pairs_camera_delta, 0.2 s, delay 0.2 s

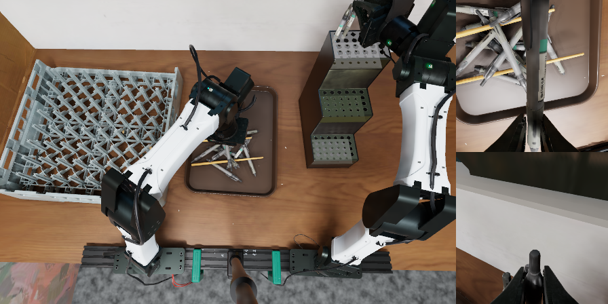R 288 -322 619, -45 -76 47, 89 -44 15, 11. L 9 -32 769, 16 29 94, 97 15 -21, 10. Camera 906, -1 -34 -94

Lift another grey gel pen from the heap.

R: position x=+1 y=+3 z=+1 rotation rx=+0.3 ry=+1.0 rz=+0.4 grip=-11 | L: position x=+9 y=-6 z=-58 rotation rx=+12.0 ry=+10.9 rz=+21.8 grip=-10
